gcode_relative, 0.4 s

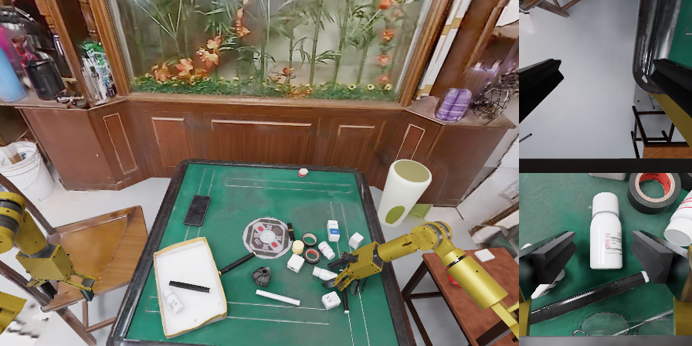R 528 -251 24, 17 47 -86, 94 -35 -1, 62. L 342 497 142, -1 3 -100, 2 -100 -3, 91. Camera -24 -21 975, 74 2 -67, 6 -100 3

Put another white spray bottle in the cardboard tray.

T1 G91 G1 X2.2 Y0.1 Z-2.6 A-0.2 B-0.2 C0.0 S8.2
